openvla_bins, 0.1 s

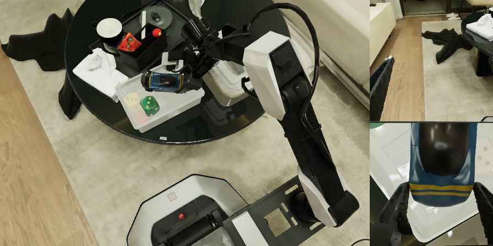R -9 -134 727, -49 29 82, 4 -94 35, 63. L -287 365 371, -50 -80 33, 87 -45 21, 101. Camera 742, 0 -36 -93

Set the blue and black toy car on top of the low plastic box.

128 129 130 128 128 128 55 128 128 128 128 128 128 255
